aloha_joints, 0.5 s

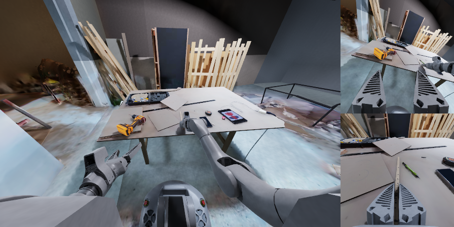R joints -48 6 -12 -79 9 -49 -16, 612 -92 22, 78 4 -62, 5 -100 0, 13. L joints 142 -17 -10 -167 -17 32 -13, 208 249 184, 92 -3 -40, 10 -95 31, 119. Base. Camera -114 28 612, 84 0 -55, 0 -100 -1
[2.478, -0.290, -0.174, -2.906, -0.296, 0.554, -0.219, 0.99, -0.839, 0.100, -0.214, -1.377, 0.160, -0.852, -0.272, 0.11, 0.000, 0.000, 0.000]

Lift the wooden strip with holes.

[2.449, -0.083, -0.279, -2.848, -0.321, 0.468, -0.253, 0.90, -0.842, 0.073, -0.228, -1.616, 0.163, -1.069, -0.257, 0.00, 0.000, 0.000, 0.000]
